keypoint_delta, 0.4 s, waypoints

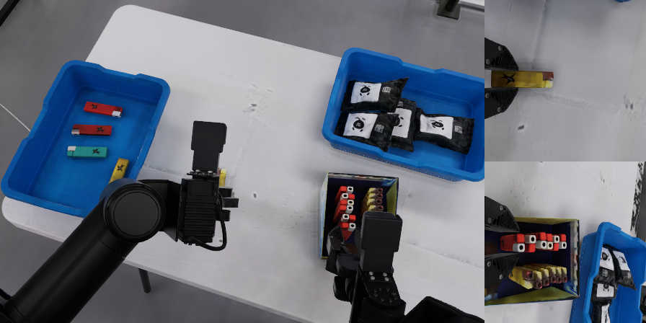R 185 797 243, 6 71 70, 100 0 -8, 30. L -50 839 335, 5 90 43, 99 -1 -10, 23. Camera 874, 0 90 44, 100 0 0

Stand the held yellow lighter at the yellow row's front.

R512476477450478506474481528 L487467492548489481577493503
